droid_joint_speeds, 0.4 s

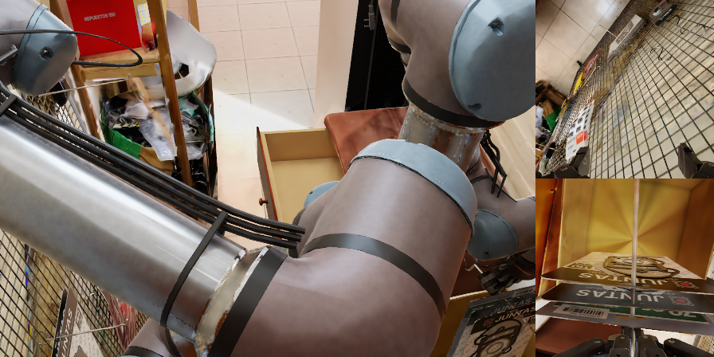R joints -209 -97 -150 -23 100 -92, -224 -438 150, 17 -9 -98, 45 90 0, 5. L joints -75 -55 -111 -76 83 14, 381 147 605, 48 0 -88, 0 100 0, 88. Camera -328 329 1075, 47 -54 -70, -75 -66 0

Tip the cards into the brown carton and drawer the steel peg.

[0.00, 0.00, 0.00, 0.00, 0.00, 0.01, 1.00, 0.00, 0.00, 0.00, 0.00, 0.00, 0.00, 0.00]
